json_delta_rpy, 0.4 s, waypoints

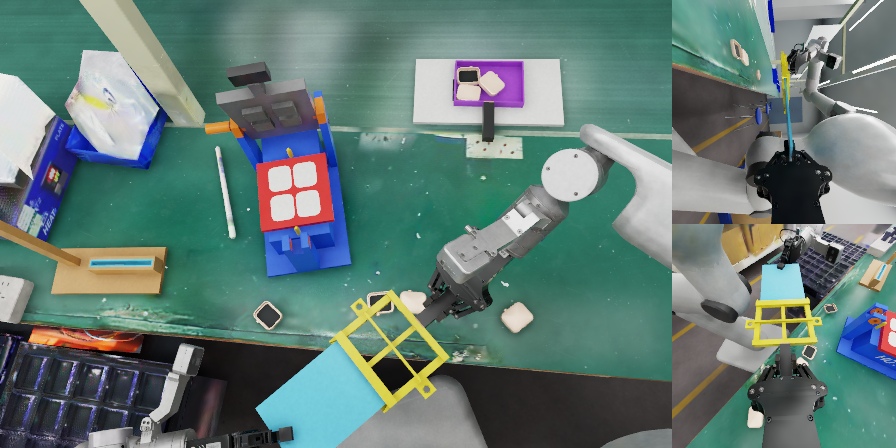R 258 -164 138, -26 72 -64, 94 34 0, 20. L 164 97 123, -16 -99 1, 0 1 100, 3. Camera 142 -60 857, 37 0 -93, -31 -94 -12

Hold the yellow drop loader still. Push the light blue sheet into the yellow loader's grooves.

{"right": {"position": {"x": 0.3, "y": -0.1, "z": 0.1}, "rotation": {"roll": 0.0, "pitch": -0.1, "yaw": -0.1}, "grip": 0.00}, "left": {"position": {"x": 5.9, "y": -15.3, "z": -0.9}, "rotation": {"roll": 0.2, "pitch": -0.1, "yaw": -0.1}, "grip": 0.00}}
